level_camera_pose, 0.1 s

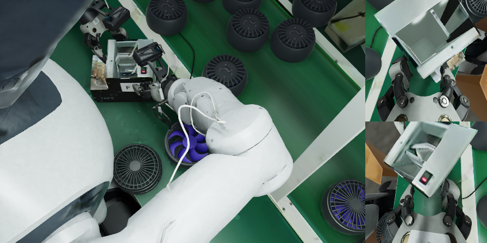R -101 923 526, -58 60 55, 78 20 60, 70. L -192 916 619, 50 75 -43, -58 -7 -81, 72. Camera 1025, 0 92 40, 100 0 0
R475731381442560555578520560070 L452729405550575457442493419072

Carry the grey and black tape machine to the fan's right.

R470725384439555557576522561060 L456724402554571455442493419061
